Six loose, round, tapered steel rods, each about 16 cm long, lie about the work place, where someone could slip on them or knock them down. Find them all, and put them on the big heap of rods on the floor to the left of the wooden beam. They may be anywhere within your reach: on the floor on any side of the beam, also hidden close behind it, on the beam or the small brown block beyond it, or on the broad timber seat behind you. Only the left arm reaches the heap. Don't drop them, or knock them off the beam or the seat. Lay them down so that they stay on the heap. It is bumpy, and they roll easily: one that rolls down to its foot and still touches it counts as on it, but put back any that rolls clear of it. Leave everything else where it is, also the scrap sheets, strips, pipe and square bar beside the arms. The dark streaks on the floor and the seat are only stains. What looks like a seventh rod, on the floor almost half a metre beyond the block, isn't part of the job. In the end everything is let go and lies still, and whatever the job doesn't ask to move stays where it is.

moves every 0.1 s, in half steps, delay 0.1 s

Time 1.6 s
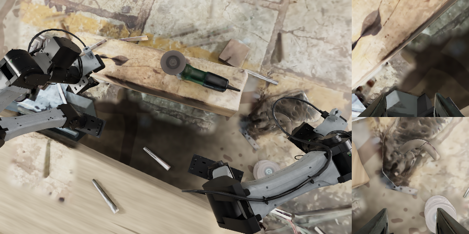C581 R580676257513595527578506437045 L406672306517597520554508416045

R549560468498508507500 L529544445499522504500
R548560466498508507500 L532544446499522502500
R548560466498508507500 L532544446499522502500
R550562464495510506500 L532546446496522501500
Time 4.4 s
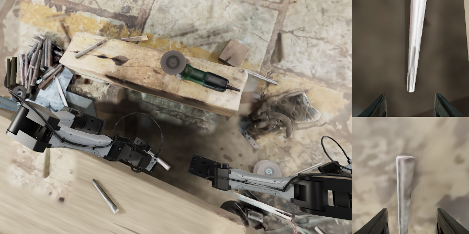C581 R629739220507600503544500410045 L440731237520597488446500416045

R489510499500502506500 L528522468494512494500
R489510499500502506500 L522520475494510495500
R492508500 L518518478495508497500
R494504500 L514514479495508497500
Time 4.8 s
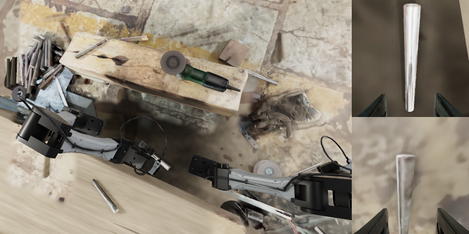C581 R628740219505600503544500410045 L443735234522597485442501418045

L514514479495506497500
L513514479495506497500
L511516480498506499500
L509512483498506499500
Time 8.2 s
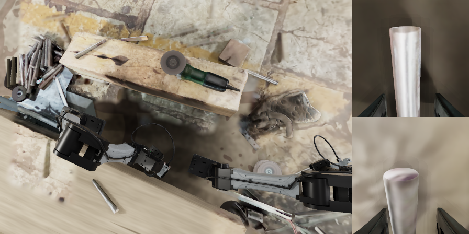C581 R628755220503600502538500408045 L450754227525595481438500421045

R490510509501500502460 L490506509504498505460
R488512510499500502476 L489506512504496505478
R488512510499500502480 L488508510504496507482
R488514510501500502480 L488510510504496507482
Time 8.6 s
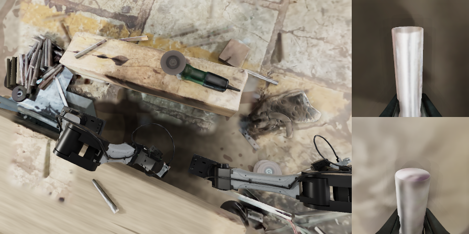C581 R627755220502600502538501408021 L450754228525595481438500421020

R488516510501500502480 L490510509504498505482
R488516510 L490510509504496505490
R488516510 L490510509504496505490
R486516510 L490512509504498505490
R486516510 L490510509504498505490
R486516508 L490510509504498505490
R484516509 L490510509504498505490
R484516509 L490510509504498505490
R484516509 L490510509
R484516509 L490510509
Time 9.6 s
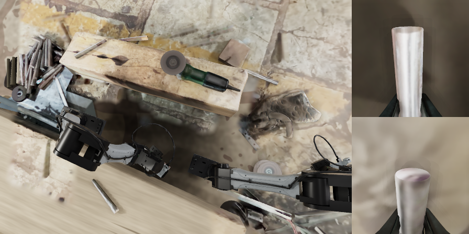C581 R627755220502600501538500408021 L450754227525595481438500421020

R484516509 L492510509
R485474507499496504490 L489470512
R487434504499492504490 L487432512501498504490
R469398514500478508490 L478400536500494506490
R449366524500462513490 L476374553497492505490
R449354530500452513490 L493376559493488498490
R452360534501446510490 L498394561493488496490
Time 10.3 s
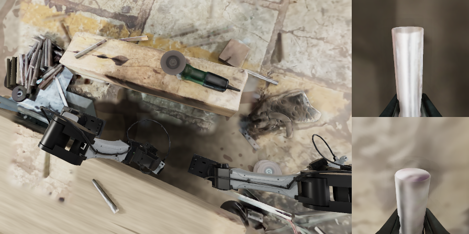C581 R621748222495600501546503411021 L444744234517597485441498419020

R445382531504444511490 L486420563493490498490
R427402528503444518490 L471436563494492502490
R418410525504444520490 L471438563494492502490
R416410528506444519490 L477434561493492498490
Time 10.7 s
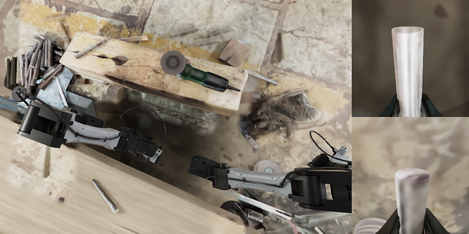C581 R614735227488599500567508426021 L440735246514598486449495414020

R419406529510444518490 L481432560492492494490
R419406531512444517490 L477434561493492496490
R416410532513444517490 L473440561494494495490
R409414532514446519490 L468444560495494497490
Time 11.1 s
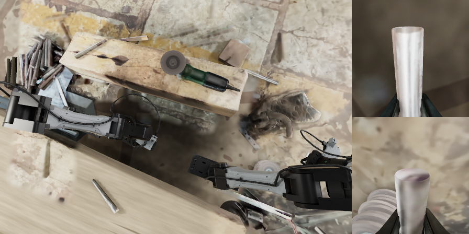C581 R604727231480598499582517446021 L435727257512598487457493410020

R403418532517448520490 L462446560495494497490
R403420532518450519490 L460448560495492497490
R401422530519450521490 L457450559497492497490
R398424529519452521490 L457452557497492497490
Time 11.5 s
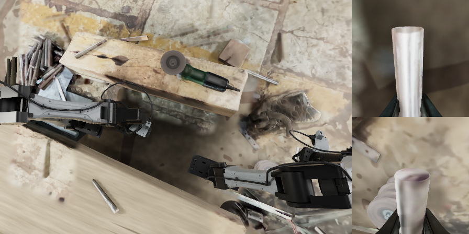C581 R593720236472596499591526469021 L429722269510599488465492407020

R394426530521452521490 L452454556497492497490
R390428529523454520490 L449454559497492497490
R403436523520462519490 L457462544499496496490
R403438523520464519490 L452464542499496496490
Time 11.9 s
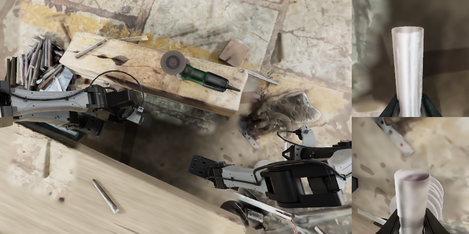C581 R580713240466594499594534493021 L422716280510599489475492403020

R399440525520464519490 L448466543499496498490
R404444521518468519490 L454468541501494496490
R398442523521468521490 L450468542503494495490
R396442523523468520490 L447468545505496494490
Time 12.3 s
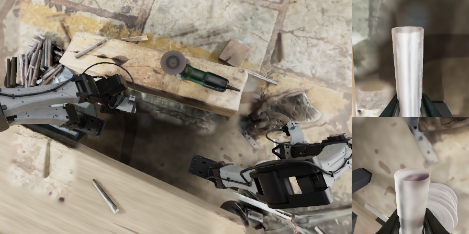C581 R570709244461592500591539512021 L414713288508599489483491402020

R401448518520472519490 L450470542505496494490
R395446519521470521490 L446472542505496496490
R393446520523470520490 L441472541506496498490
R401450518521474521490 L447474539507496496490
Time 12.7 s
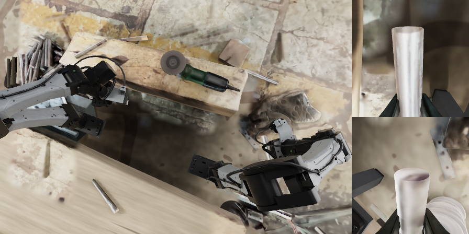C581 R559706247457590501587541529021 L406710295508599490491491401020

R395448519522472523490 L444470542509496495490
R391448521523472522490 L443470545511496495490
R396452517521476521490 L450472540511496495490
R392450516522476523490 L446470544513496494490
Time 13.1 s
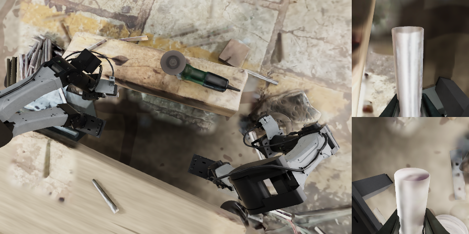C581 R548702251453588502579541546021 L396708302508599491500491400020

R390450517522476523490 L443466547513496494490
R398456514520478523490 L449466547515496493490
R391454514522478525490 L448466547517498493490
R390454515524478524490 L444468549515498495490
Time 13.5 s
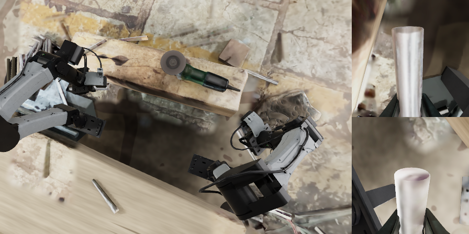C581 R537699255449586503570539560021 L386706308509599493509492401020

R397456513522482523490 L446470544515498495490
R396454515522482523490 L445470546515498495490
R396456515522482525490 L441474545515498495490
R386456518524480524490 L431474548515494495490
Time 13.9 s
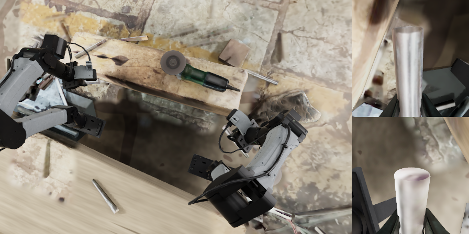C581 R525697258446584504559534573021 L376704313510599497517495402020

R382456519527480525490 L428474551515494495490
R403458517523486522490 L443474547515498495490
R406460520524488524490 L442474549517496495490
R405462525526488523490 L438476550519494494490
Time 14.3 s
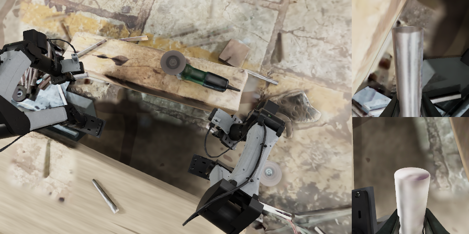C581 R511694261441581504544528585021 L364703319511599498526495404020

R411466523523490522490 L444476549519494494490
R410462526526490523490 L440476552521494494490
R408462528526490523490 L437476555521494494490
R416464526525490522490 L442476551519494494490
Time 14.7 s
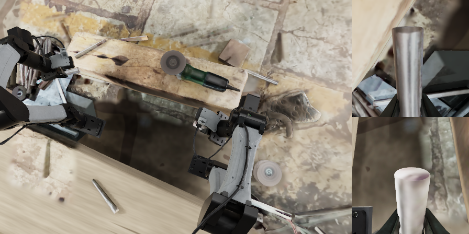C581 R500692264438578505533520592021 L354703323513599501533496406020

R413464529526490523490 L437478555520492496490
R410464534528490525490 L435480553521490494490
R416464532528490523490 L441480547519490494490
R412460535530488524490 L435482549520490496490
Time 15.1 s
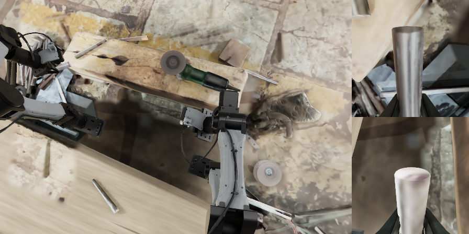C581 R488691267435576506522511597021 L343703329516599503541497409020

R410458540535486525490 L434482551519490494490
R417460538533486526490 L439482548519490494490
R414458541535484525490 L434488550517488495490
R412458546537482526490 L433490548517486495490
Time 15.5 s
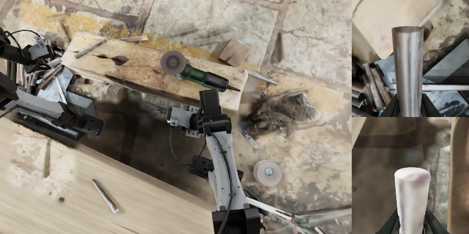C581 R477691270433573508513502599021 L332705334518598506548497412020

R416460540535482525490 L443490545517488495490
R415462545539482524490 L440500543515486495490
R413460550542482523490 L440506543515486493490
R420458547540482521490 L446506544515486493490
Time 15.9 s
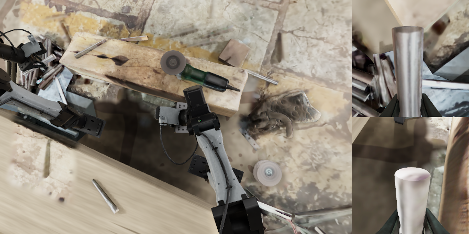C581 R466690274428569509503491599021 L323709338520598508554496416020

R418458552544482520490 L448518541513486496490
R413454558548482521490 L452526540513484496490
R419450556548482521490 L459522538513486496490
R412442562553482524490 L461532537512484498490
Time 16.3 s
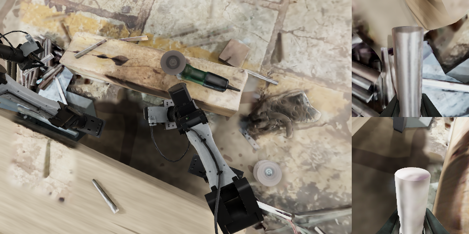C581 R455693277426567509493480598021 L316717342523597509560493420020

R406434570558482524490 L465540536512486498490
R412428567556482525490 L469532535513488500490
R406428570558480526490 L473538533513490500490
R405428573563478527490 L476542530515490502490
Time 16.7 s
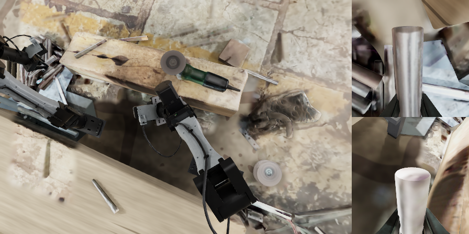C581 R445695282424564511486468594021 L313727343524597508564490423020

R412428567558480526490 L477532528515492502490
R407426566563478527490 L480524525515494502490
R405424567564478526490 L487516521513494500490
R411422565561480527490 L491506517513496500490
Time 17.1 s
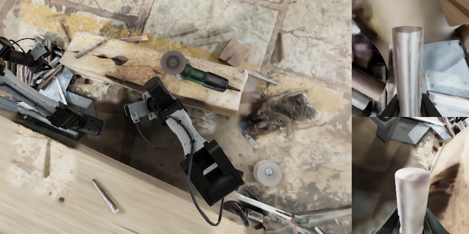C581 R435697289421561513479454586021 L310736345523597509565491425020

R407422566563480527490 L495496516513496500490
R405422567565480528490 L498488513512496498490
R410420563563482527490 L499484511512496498490
R407420564563480527490 L500484508510498497490
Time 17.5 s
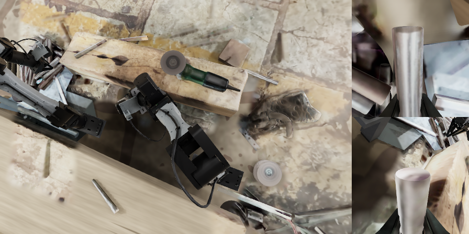C581 R424699295419556515472440575021 L309738346522597510566493425020

R405418567565480528490 L500482508510498497490
R410416563563482529490 L500482508510498497490
R410418563565482528490 L500482508510498497490
R408418562567482528490 L500484506508498498490
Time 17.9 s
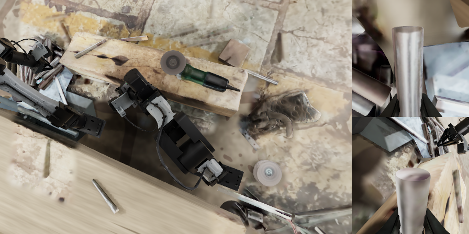C581 R414701302416552517468428562021 L310738346523597512567493426020

R414414560563484527490 L498482507506500500490
R414414560565484528490 L496484507
R419412556563484527490 L496484507
R419412558561486527490 L495486506
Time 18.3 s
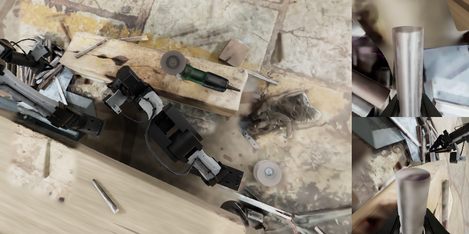C581 R404704308414548519465418546021 L310738346524596514567494426020

R434410545554488525490 L497490503
R443408538550490527490 L498496501
R448404535547490525490
R448404537546490526490
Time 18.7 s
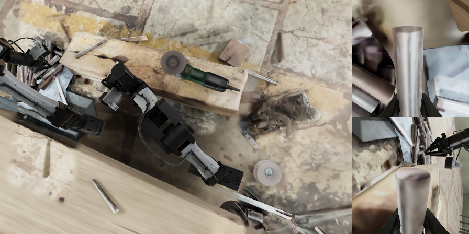C581 R398706313413544520464413533021 L310736347523596515567495426020

R452404534544492526490
R455404530540492528490
R456406528539494526490
R456404526537494526490
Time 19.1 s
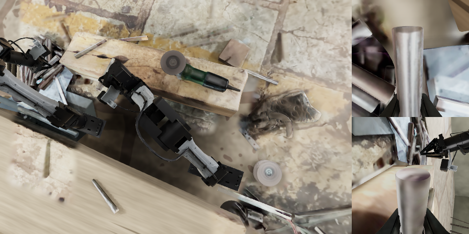C581 R394706315412542521464411526021 L310736347523596515567496426020

R456402526539494526490
R460400525537494526490
R465400523535494527490
R471400521531496526490
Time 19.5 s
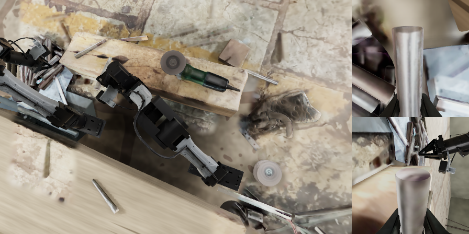C581 R392707317411541521463410522021 L310736347523596515567496426020

R472398519531496526490
R472398519529496527490
R472398519529496527490
R476404518527496525490
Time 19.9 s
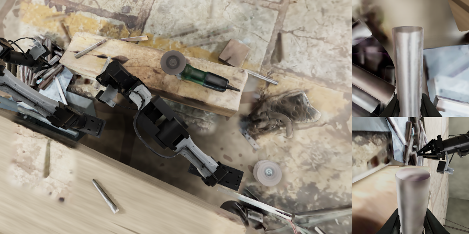C581 R391706317411539522464409519021 L310736347523596515567496426020

R481420512523496520490
R489440504517496516490
R492454500512498511490
R496462499507498508490
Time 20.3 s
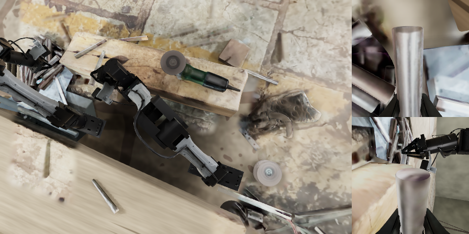C581 R389699319408532524470405512021 L310736347523596515567496426020

R498470499504498507490
R500476500
R501480502
R502484501
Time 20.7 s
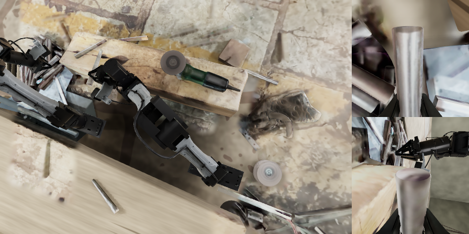C581 R388697319407528523473404509021 L310736347523596515567495426020

R502492501
hold
R502508501
R502510501
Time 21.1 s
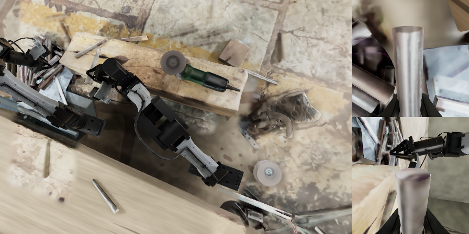C581 R387694319407527524474404507021 L310736347523596515567495426020

R502510501
R502510501
R502510501
R502510501
R502510501
R502510499
R502510499
R502510499 L499516502
R502510499 L497528503500496500490
R502510499 L497544505
R502508499 L497556505
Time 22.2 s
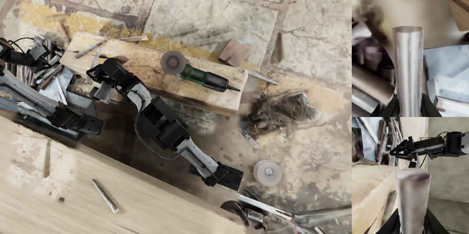C581 R387694319407527524475404508021 L309737347523596515567496426020

R502508499 L497558503
R502508499 L499554502
R502508499 L499544502
R500508500 L499538502
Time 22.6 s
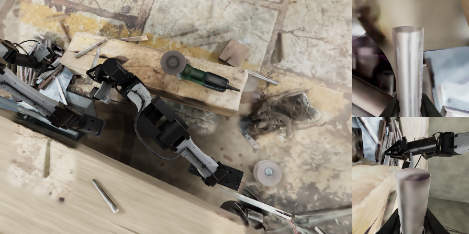C581 R388694319407527524474404508021 L309743347523596515567495426020

R500506500 L501528502
R500506500 L501524502
R500506500 L501520502501496502514
R500506500 L499518502501496502510
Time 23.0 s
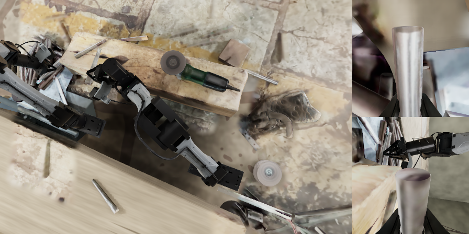C581 R388694319407527524474404509021 L309745347524596515567495426020

R500504500 L499518502501496502509
R500504500 L497518505
R500504500 L497518505
R500504500 L497518505
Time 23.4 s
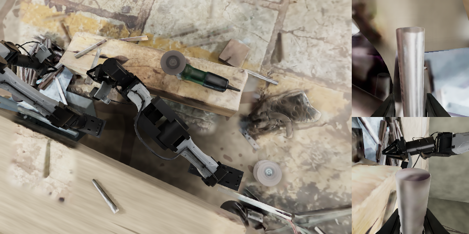C581 R388694319407527524474404509021 L310745347524596514568494427030

R500504500 L497514505
R500504500 L497510505
R500504500 L494484502
R501504502 L494462500
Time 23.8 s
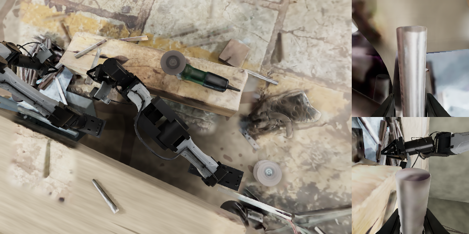C581 R388694319407527523474404509021 L310747347524596514569494428029

L497436497
L500408492500498500500
L510386484500496500515
L523378472499494496515
L547390454493490490508
L567406440488488483500
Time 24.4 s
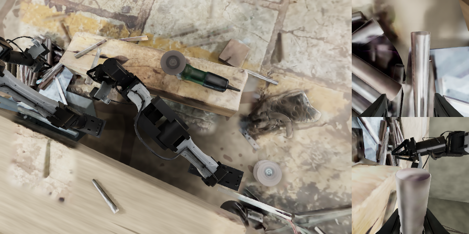C581 R388694319407527523474404509021 L308733348519596519570501428044

L590408431487482477500
L604400429486480475500
L616390435487478472500
L621388444487476472500
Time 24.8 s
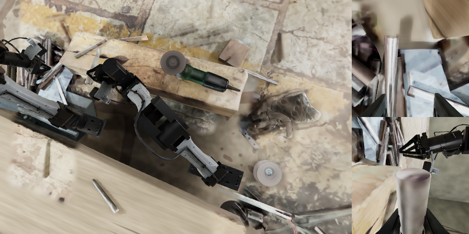C581 R388694319407527523474404509021 L317721341522596518576495435044

L633394451487476471500
L642400452484474469500
L645404454484472469500
L643406454482470468500
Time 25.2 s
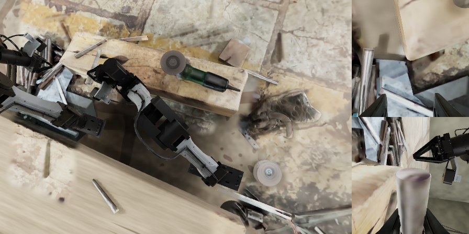C581 R388695319407528523474404509021 L333706337526595520581490443044

L643410456482470468500
L644414458480470468500
L644418458478468469500
L642420459478468469500
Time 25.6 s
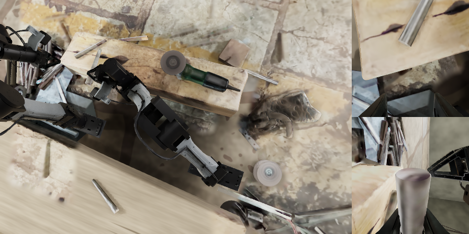C581 R388695319407528523474404509021 L351693336532592521586482452044

L628428459477468472500
L612436462477470473500
L594442467478472477500
L563454473484476482500
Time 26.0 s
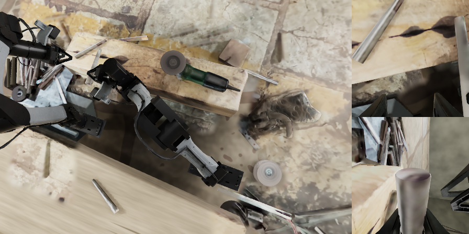C581 R388695319407528523474404509021 L370685335539590519588470462044

L554458477488480487500
L552464478490482488500
L552464480491486490500
L547466482493488492500
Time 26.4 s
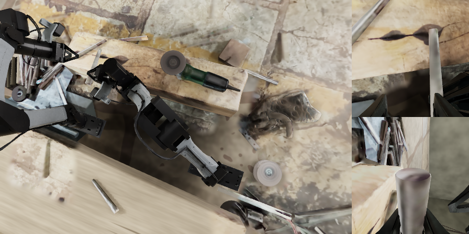C581 R388695319407528523474404509021 L379681334542589517589464471044

L535468483495490491500
L525470486498492494500
L519476488499494496500
L518484490
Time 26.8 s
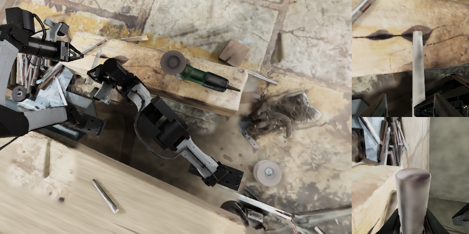C581 R388695319407528523474404509021 L384680333544589516589460477044

L516490491
L514494492
L513500488
L510500484
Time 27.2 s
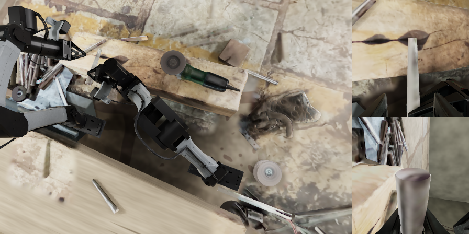C581 R388695319407528523474404509021 L386680335544588518589460477044

L507498481
L502494480
L502494479
L502494479
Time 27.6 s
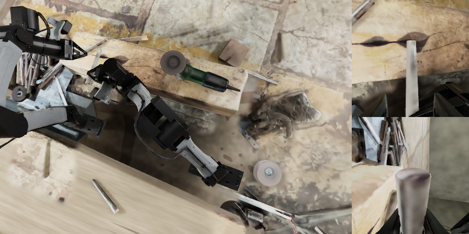C581 R388695319407528523474404509021 L387681335544588518589460478044

L502494479
L501498483
L500500487
L500502492
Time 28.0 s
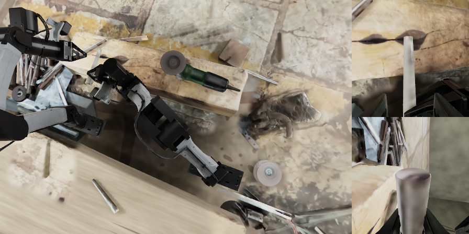C581 R388695319407528523474404509021 L387680333544588518589460477044

L501502496
hold
hold
hold
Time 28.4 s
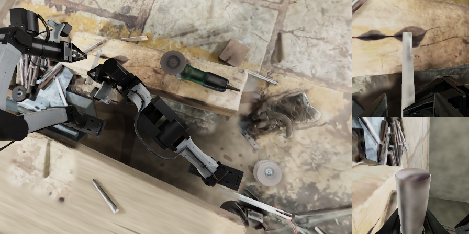C581 R388695319407528523474404509021 L387680332544588517589459478044

hold
L503524497
L508546491
L506542494
L508534506506498500500
L508526519510498499500
